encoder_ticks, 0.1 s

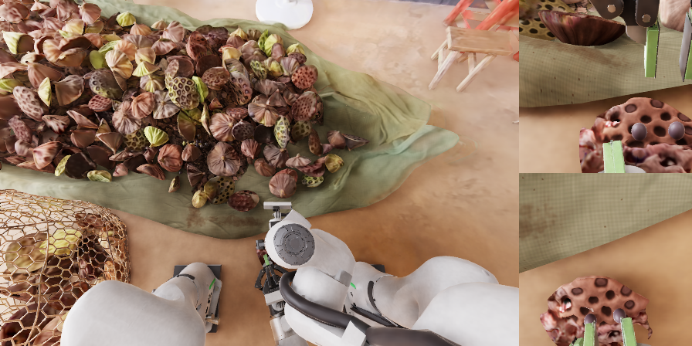R joints 67 -10 -2 -164 4 154 58, 142 20 100, -4 1 -100, 8 -100 -2, 20. L joints -21 -76 -122 -151 -34 120 -108, 86 51 48, 88 28 -39, 30 -95 0, 0. Camera 172 76 779, 32 0 -95, 0 -100 0
2815,1933,2027,181,2099,3798,2707,20,1813,1180,658,334,1664,3416,818,0

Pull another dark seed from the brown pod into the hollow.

2823,1940,2023,176,2114,3802,2691,20,1821,1182,647,342,1649,3426,814,0
